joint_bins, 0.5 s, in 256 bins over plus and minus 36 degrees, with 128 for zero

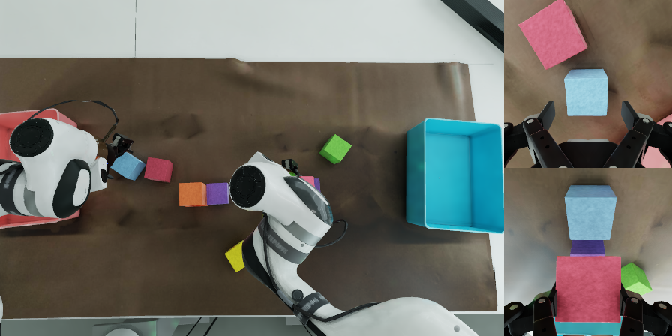R joints 24 16 13 -104 -27 106 -45, 504 -135 140, 3 -42 -90, 100 7 0, 61. L joints 1 10 -9 -120 3 132 118, 576 369 93, 1 0 -100, -83 56 -1, 87. Camera 461 16 899, 13 -3 -99, 0 -100 3

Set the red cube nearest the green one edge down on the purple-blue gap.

128 130 127 127 127 130 129 62 129 131 127 127 129 132 127 255
